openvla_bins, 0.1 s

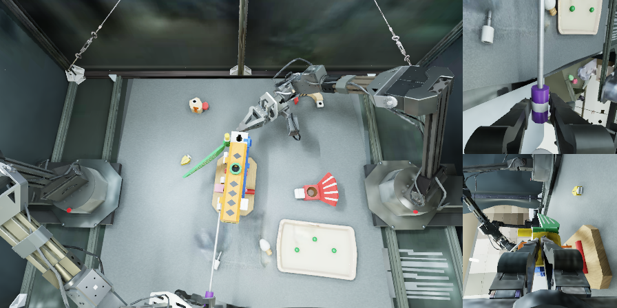R 25 -71 767, -77 64 -8, 8 22 97, 0. L -55 338 620, 68 29 67, 72 -15 -67, 17. Camera 828, 0 -32 -95

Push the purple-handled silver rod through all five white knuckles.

128 128 128 128 128 128 0 128 128 127 128 128 128 0
